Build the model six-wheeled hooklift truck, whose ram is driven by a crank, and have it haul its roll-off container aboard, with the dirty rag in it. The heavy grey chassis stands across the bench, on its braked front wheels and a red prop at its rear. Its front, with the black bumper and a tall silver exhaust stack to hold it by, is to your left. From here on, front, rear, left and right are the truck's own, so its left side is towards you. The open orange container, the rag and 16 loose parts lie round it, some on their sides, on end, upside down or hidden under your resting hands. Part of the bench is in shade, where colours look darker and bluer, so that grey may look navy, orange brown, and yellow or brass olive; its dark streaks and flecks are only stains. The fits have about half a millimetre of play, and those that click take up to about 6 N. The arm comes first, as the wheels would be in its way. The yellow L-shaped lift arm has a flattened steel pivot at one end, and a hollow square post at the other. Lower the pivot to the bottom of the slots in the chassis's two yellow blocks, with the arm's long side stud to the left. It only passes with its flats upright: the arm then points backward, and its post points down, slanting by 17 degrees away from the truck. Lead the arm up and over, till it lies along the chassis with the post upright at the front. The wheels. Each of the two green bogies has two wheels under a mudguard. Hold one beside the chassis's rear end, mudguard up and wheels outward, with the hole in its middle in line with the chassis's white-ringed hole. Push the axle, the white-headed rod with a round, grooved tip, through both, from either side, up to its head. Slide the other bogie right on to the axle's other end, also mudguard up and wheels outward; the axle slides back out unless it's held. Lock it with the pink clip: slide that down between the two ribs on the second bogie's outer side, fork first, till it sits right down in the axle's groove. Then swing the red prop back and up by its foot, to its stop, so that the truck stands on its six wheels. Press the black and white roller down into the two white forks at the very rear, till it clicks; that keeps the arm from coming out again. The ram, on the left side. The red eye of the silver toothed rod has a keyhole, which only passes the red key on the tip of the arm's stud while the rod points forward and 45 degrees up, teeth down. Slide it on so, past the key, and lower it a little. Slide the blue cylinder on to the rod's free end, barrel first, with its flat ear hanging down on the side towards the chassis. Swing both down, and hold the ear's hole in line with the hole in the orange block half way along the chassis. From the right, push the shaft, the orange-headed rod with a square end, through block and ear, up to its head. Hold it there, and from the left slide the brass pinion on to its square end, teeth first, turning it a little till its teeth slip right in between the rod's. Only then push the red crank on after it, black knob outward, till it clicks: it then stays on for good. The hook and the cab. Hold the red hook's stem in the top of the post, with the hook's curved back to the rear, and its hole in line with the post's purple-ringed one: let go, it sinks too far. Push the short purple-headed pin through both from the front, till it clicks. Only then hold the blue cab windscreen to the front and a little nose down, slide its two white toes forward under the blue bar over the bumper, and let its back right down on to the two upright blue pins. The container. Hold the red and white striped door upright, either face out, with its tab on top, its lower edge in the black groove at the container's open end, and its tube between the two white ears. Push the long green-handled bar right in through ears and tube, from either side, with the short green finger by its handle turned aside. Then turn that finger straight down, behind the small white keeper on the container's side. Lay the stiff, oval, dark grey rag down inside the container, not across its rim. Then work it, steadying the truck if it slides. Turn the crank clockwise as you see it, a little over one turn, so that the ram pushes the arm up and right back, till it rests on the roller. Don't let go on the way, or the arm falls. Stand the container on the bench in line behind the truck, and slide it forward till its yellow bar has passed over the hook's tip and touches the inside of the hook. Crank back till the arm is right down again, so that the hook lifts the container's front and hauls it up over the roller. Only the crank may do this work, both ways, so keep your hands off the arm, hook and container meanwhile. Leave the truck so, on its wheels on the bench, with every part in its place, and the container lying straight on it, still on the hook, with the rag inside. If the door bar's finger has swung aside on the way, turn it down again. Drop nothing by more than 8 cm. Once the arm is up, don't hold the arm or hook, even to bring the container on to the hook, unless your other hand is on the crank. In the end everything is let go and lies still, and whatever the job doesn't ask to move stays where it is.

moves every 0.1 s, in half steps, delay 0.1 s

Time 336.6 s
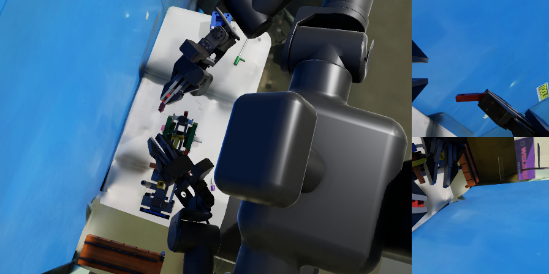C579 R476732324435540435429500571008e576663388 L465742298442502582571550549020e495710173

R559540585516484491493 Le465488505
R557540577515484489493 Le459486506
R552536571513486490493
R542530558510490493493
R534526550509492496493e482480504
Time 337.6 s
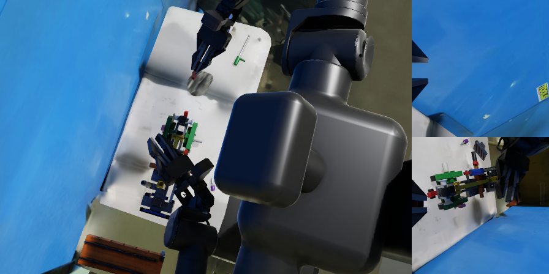C579 R493743347452555432418498557008e568646391 L465742298442502582571550549020e487708174

R497498503
R497498503
R497498503
R497500503
R496500502
R496498502
R497498503
R497498503
R496498502
R496498502
R496498502
R497498503
R497498503
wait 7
L501502502491506500506
L501504506480512500506
L501504511467518500500
L501504513458520500500
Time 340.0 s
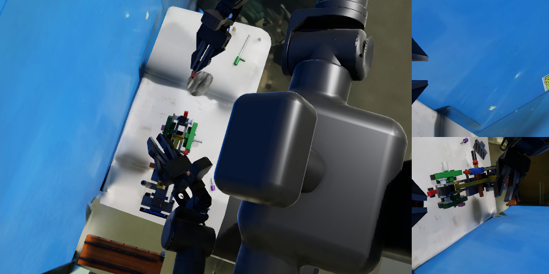C579 R493743347451555432418498557008e568646391 L466745299451520585576558531025e482704174

L502498514454524501500
L504500518449528499500
L500498520449528499500e427470547
L503494525452530500500e419468568
L505490526453536498500
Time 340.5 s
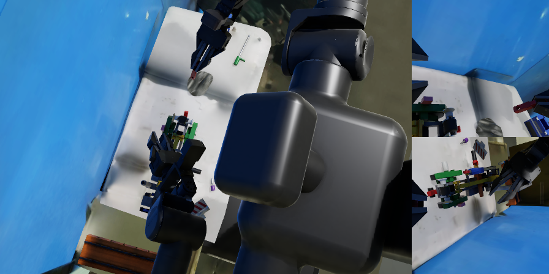C579 R493743347451555432418498557008e568646391 L467748302471558576579559485025e469697181

L510488526454536495500
L505486526454536495500
L507490525453538493500
L504486527459540492500
L510486526462542489500
